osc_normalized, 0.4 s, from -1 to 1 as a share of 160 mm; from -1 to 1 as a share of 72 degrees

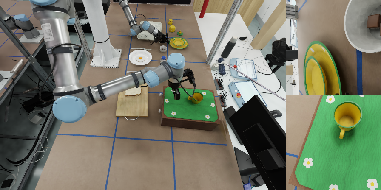R 572 -584 259, 16 12 -98, 24 -97 -8, 87. L 616 261 29, 82 -1 -58, -58 2 -82, 14. Camera 400 -1124 1003, -2 57 -82, 100 5 0

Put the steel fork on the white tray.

[0.000, 0.000, 0.000, 0.000, 0.000, 0.000, -0.99, -0.365, -0.061, 0.301, -0.063, 0.068, 0.115, 0.67]
